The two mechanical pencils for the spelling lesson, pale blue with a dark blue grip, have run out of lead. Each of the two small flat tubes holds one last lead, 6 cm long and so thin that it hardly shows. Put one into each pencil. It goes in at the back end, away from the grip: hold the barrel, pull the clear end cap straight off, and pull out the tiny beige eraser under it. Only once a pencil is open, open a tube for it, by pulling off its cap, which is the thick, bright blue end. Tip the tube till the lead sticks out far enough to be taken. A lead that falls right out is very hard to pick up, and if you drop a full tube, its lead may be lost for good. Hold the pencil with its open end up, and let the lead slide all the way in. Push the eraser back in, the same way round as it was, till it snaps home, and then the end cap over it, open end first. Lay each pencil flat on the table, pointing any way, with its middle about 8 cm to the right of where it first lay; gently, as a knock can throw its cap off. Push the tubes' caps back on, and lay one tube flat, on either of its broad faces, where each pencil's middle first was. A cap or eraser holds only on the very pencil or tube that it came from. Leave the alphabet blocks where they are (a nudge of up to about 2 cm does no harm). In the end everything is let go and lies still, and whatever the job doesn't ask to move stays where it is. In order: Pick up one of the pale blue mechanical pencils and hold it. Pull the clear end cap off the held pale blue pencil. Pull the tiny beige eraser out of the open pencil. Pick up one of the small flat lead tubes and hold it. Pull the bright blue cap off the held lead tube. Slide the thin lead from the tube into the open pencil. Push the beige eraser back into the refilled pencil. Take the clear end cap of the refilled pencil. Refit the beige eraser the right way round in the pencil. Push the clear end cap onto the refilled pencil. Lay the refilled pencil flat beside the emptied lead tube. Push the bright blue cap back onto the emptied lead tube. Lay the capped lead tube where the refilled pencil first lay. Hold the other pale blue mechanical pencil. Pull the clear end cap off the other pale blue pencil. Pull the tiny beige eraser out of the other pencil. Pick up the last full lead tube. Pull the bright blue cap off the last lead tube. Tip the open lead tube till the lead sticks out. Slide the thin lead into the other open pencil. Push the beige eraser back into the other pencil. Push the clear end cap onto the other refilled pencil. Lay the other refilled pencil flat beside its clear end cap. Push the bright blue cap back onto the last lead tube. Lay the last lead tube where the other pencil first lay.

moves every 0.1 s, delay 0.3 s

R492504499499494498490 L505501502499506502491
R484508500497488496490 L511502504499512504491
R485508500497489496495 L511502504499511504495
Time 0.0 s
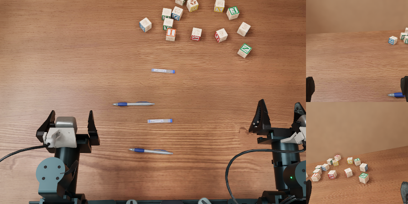C573 R576672303500500600598518500094 L449683298497518598600503503093

R488505500498492496500 L511502502499510503500
R493503500499496497500 L507500501500506502500
R496503500499498498500 L504499501500504502500
R498503500 L503499501500503502500
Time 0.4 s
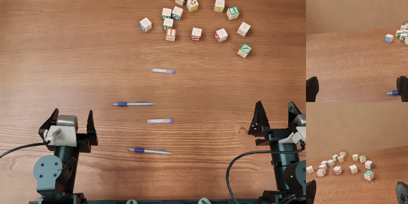C573 R573673302493502600598517507084 L450683299503519598600504496085

R498503500 L501499501
R498502500 L501498500
R499502500 L501498500
L500498500
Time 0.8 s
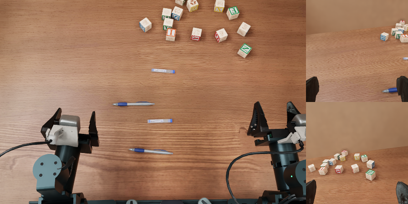C573 R573673302492502600598516508084 L451684299506520598600505493085

hold
hold
L499498500
L499498500
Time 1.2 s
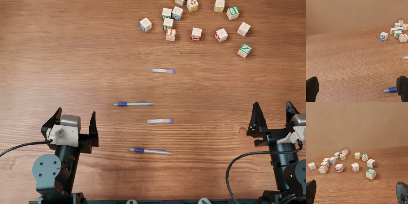C573 R572674302491503600598515509084 L452684299507520598599506491085

L500498500
L500498500
L500498500
hold
hold
L500498500
hold
L499498500
L499498500
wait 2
L500498500
hold
R493502500499496497460 L504499502500505502460
R487504501497492494460 L508500503500510503460
R474510502493484488500 L514507507496519507469
R462511503491477484513 L520514508493527510486
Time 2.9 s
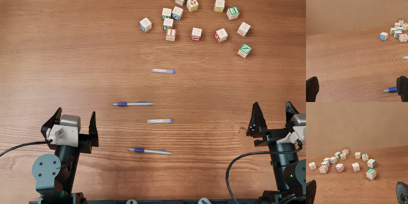C573 R572674302490503599598515509073 L452684299507520598599507491074

R453508502491471481515 L524522509489533513493
R449499502493467480509 L528524508489538513500
R447497500496464481494 L528521508490540513500
R446499499498462483493 L527518507493540513500
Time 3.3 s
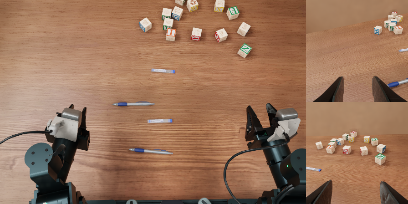C573 R565684303476520595597508523055 L452687302519528594597510478032

R446502496500461485489 L525515507494540513500
R446503495500460487492 L523515507495540513500
R446505493501459489487 L522513510498541513500
R446505492503458492491 L523513510499541512500
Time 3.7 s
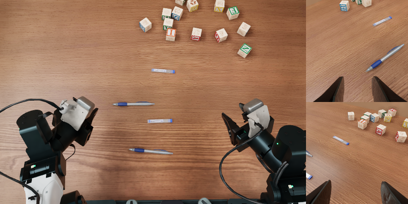C573 R550692302450541576583499555051 L459698306546551573581509443032

R446509488504457496487 L522514511498541511500
R447513485503457499491 L520514511498540511500
R450514483503458501491 L517515513499537510500
R452514483503460503495 L515517513499534510500
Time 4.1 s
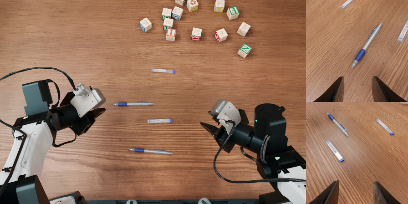C573 R534702298430556545554499584035 L464705309563566541553503415032

R461507489504468504500 L512514511501527507500
R469501494504476505500 L510511509501520505500
R480493499505485505500 L506505503502512502500
R487490502505491505500 L505503499501507500500
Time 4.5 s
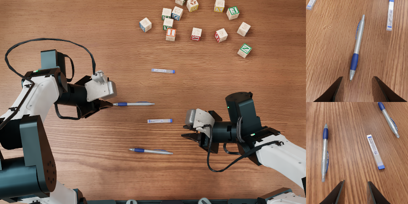C573 R520712291421560510517506598024 L469710315566575511519498402032

R490489503505494504500 L504501495500504499500
R491489504504496504500 L505501494499503499500
R492489505503497503500 L505501494498502498500
R492490505503497503500 L505501494498502498500
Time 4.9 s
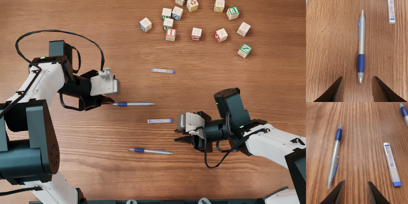C573 R516714289419559499503506600024 L470711317563577506507501400032

R493492504503497503500 L504501496
R496495501 L504500497
R498498500 L503499498
R499498501 L503499498
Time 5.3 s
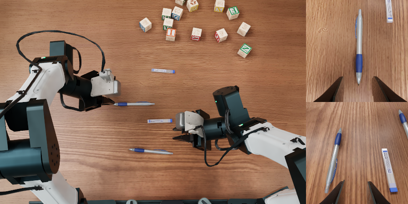C573 R515713290418557499501503600024 L470712317563578504506501400032

L502499499
hold
hold
hold
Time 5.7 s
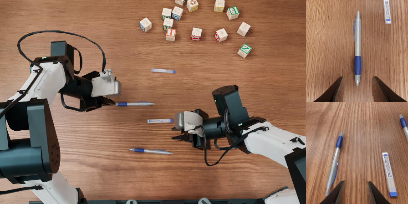C573 R514712290417556498499503600024 L471712316564577503505500400032

hold
L503504500
L507508502
L513514502
L516517502
L515517498497498500500
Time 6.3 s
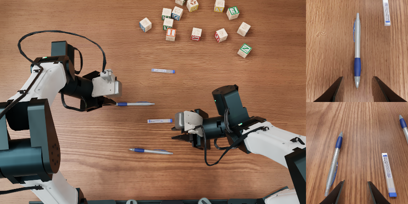C573 R514712290417556498499503600024 L472712316564576503504500400032

L512516496496497500500
L508515496496497500500
L506514496496498500500
L505513495497498501500
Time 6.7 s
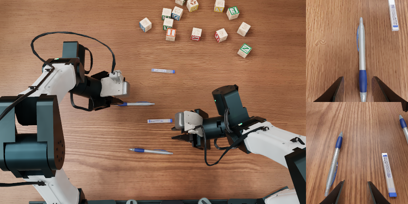C573 R514712290417556498499503600024 L476715318564577503502502400032

L504512496498498501500
L503512495497498501500
L500513495497498501500
L499511495497499501500
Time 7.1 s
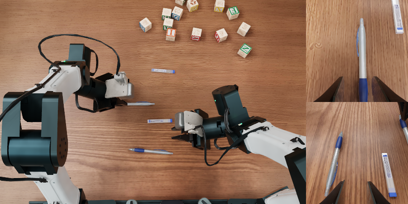C573 R514712290417556498499503600024 L479719318564577503503501400032

L499508495
L499506496
L499505497
L499505497
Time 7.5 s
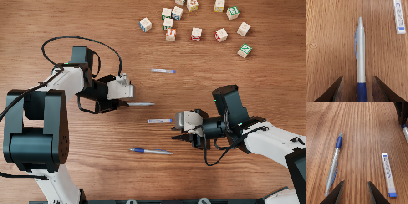C573 R514712290417556498499503600024 L480721318564577502503500400032

L499505497
L499504497
L499503498
L499502499
hold
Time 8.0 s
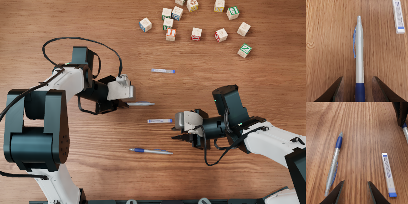C573 R514712290417556498499503600024 L480722317564577501503499400032

L499502500
L499502500
L499503500
L500503500
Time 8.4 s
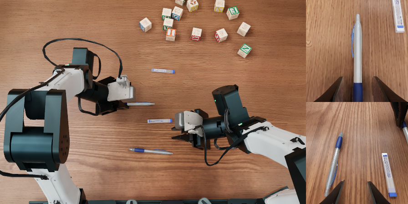C573 R514712290417556498499503600024 L480722317564577501504498400032

L500504500
L500504500
L500504500
L500503500
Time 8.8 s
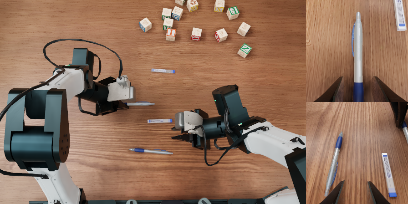C573 R514712290417556498499503600024 L480723317564577501504498400032

L500503500
L500500500
hold
hold
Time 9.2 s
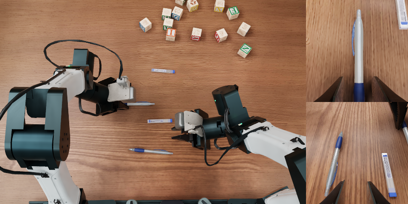C573 R514712290417556498499503600024 L480724317564577501504499400032

hold
L500499500
L500498500
L500498500500500500495
L500498501501500500495
L500498501501500500495
L500498500500500500495
L500498500500500500495
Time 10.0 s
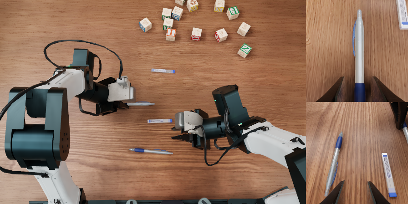C573 R514712290417556498499503600024 L480724317564577502504499400028

L500498501500500500495
L500498501501500500495
L500498502501500500495
L500498501501500500495
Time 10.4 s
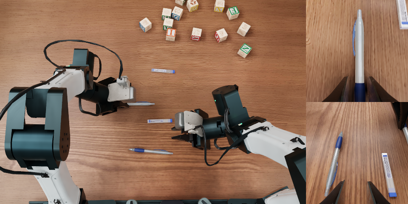C573 R514712290417556498499503600024 L480724317564577502504499400022

L500498501501500500495
L500498501501500500495
L500498501500500500495
L500498501500500500495
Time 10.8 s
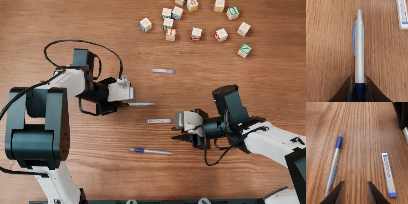C573 R514712290417556498499503600024 L480724317564577502504499400015

L500498502501500500495
L500498502501500500495
L500498502501500500495
L500498501501500500508
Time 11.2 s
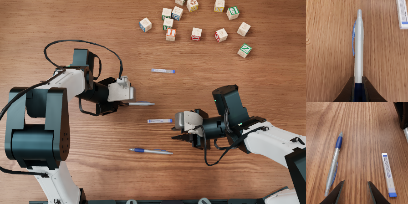C573 R514712290417556498499503600024 L480724317564577502504499400010

L500498501
hold
hold
hold
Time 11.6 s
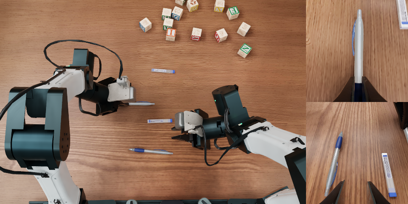C573 R514712290417556498499503600024 L480724317564577502504499400010

hold
hold
hold
hold
R496503502 L500496498
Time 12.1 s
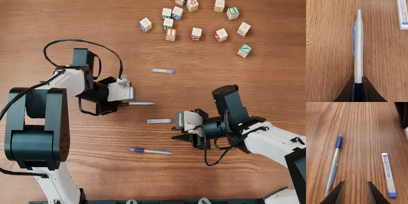C573 R514712290417556498499503600024 L480724317563577502504499400010

R492505503501501500500 L500492497
R483512502 L499484486
R477521498496502499500 L498480475
R478526495493502497500 L497485463
R482527494492503496500 L495494458
R483524495493503497500 L494501456
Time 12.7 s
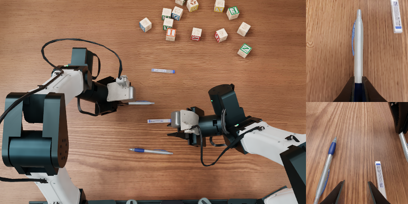C573 R509712293415553501498495600024 L480720315564577503504500400010

R489517497495503497500 L495503470
R492515497494503497500 L496506475499500502500
R492512498496502498500 L495510476499500504500
R491513497496502498500 L495511474499500505500
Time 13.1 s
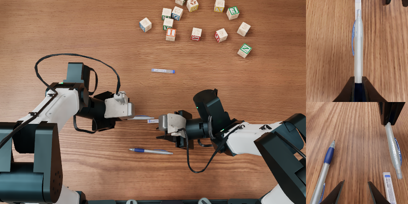C573 R503718292416554499498498600024 L480716302563577502504500400010

R493512496496501498500 L495510480499499505500
R496510498496502498500 L497508485499500503500
R496509501497502498500 L499511487498500503500
R495508502498502498500 L500514489498501503500
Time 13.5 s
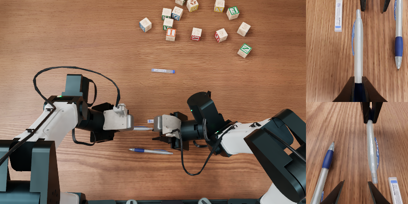C573 R500720291416555499498500600024 L478717295561579503504501400010

R494508503499502498500 L500515488497501503500
R494507503 L501515487496501502500
R495506503 L501512488496501501500
R496506503 L501512489496501500500
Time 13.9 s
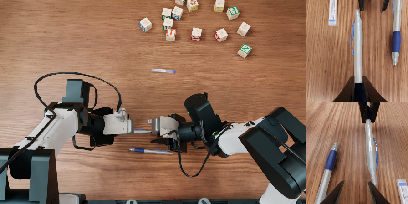C573 R499722290417555497498502600024 L478719293558582505505502400010

R495505504 L502514490496501500500
R496505504 L502513489496501499500
R497505503 L502513488495501499500
R498505503 L502512488494501499500
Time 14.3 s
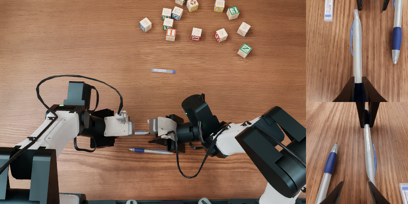C573 R497722289417555497498502600024 L477720292556583505505503400010

R499506501 L502510490495501499500
R501507497498500498500 L502508492496501499500
R501504497 L502507493497501499500
R500502498 L501507493497501499500
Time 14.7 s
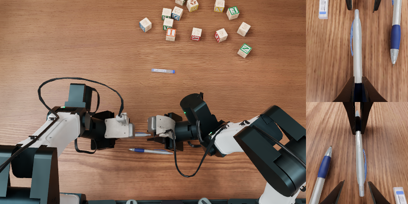C573 R496722291417555499499500600024 L477722291556583504505502400010

R500501498 L501507493497501499500
R500501498 L501506495497501499500
R501501498 L500504497
L499503498
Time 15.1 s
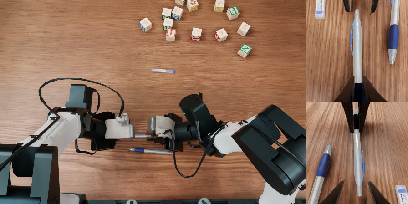C573 R497723291417556499500501600024 L477722290556583503505501400010

L499502499
L499502499
L498502499
L498502499
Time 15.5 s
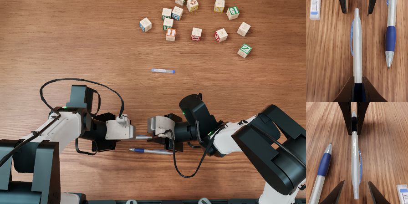C573 R497724291418557499500502600024 L478723289557582501504499400010

L498502499
L498502500
L498501499
L499501500
hold
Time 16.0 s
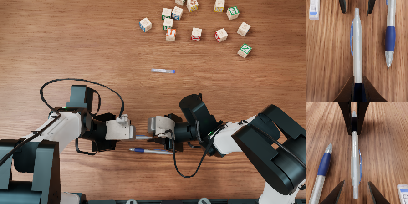C573 R497724290418557498500502600024 L478723289557582501504499400010

hold
R502500500500499500500
R504501501500497500500
R503500502
R501498504502498501500
R501498505
R502499505
R502499505
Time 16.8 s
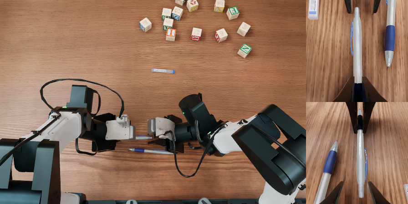C573 R497724289418557495496504600024 L478724289557582501504498400010

R502499505
R501499504
R500499503
R500500502
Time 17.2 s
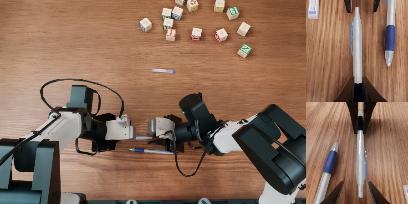C573 R497724289418557495496503600024 L478724289557582501504498400010

hold
hold
hold
L501499500
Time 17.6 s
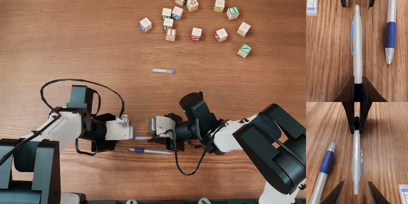C573 R497724290418557496496502600024 L478724289556583501504498400010

L501499500
L501499500
L501499500
L501499500
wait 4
L501498501
L501499501
L501499501
L501499501
R500501500 L501499501
R500502500
R500502500
R500503500
R500503500
R500503499
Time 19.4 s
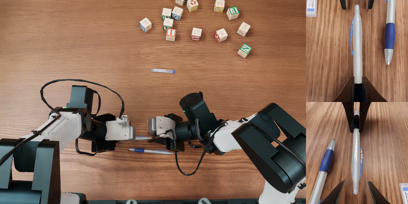C573 R497724290418557495496503600024 L478724289556583501504498400010

R500503499
R501504499
R501505499
R502506498
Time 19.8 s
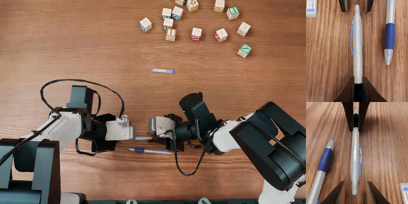C573 R497725290418557496496502600024 L478724289556583500504498400010

R500500500500500500500
hold
hold
hold
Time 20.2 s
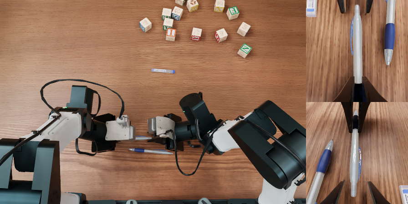C573 R497725290417555496496501600024 L478724289556583500504498400010

R501499500
R501498499
R502498499
R502498498
R502498498
R502498498
R502498498
R502498498
R502499499501500500495
R502499499501500500495
R502499499501500500495
R501499500501500500495
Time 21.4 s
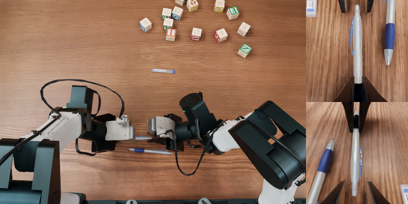C573 R497725290417556495496502600023 L478724289556583500504498400010

R501500500500500500495
R501500501500500500495
R500500500500500500495
R500500500500500500495
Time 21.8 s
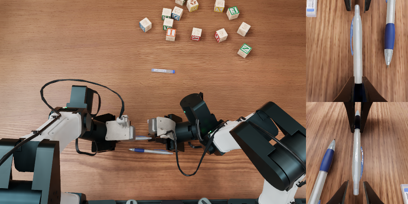C573 R497725290417556495495502600016 L478724289556583500504498400010

R500500499500500500495
R500500499500500500495
R500500500500500500495
hold
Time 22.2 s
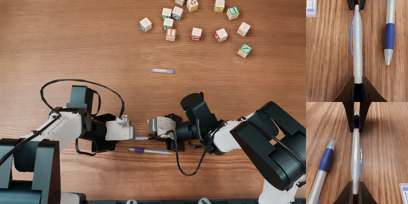C573 R497725290417556496496501600007 L478724289556583500504498400010

hold
hold
R500500500500500500508
hold
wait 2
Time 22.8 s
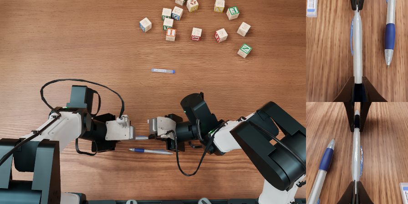C573 R497725290417556496496501600004 L478724289557582501504498400010

hold
R501499499
R503499499
R505499499
R507499499
R508499499
R512498498
